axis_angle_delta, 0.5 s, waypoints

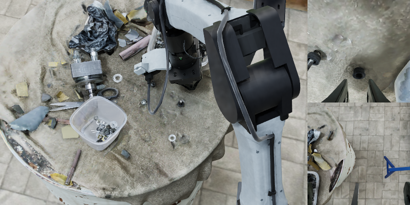R 278 -354 322, 49 0 -87, -1 -100 -1, 98. L 170 -1 28, -25 5 -97, 16 -98 -9, 23. Camera 177 428 792, 8 -43 -90, -98 -18 0

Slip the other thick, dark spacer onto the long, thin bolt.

right position: 0.0 0.0 0.0
left position: -0.3 -0.2 -1.3; rotation: -0.88 -0.23 0.41 0.1; gripper: 2.3
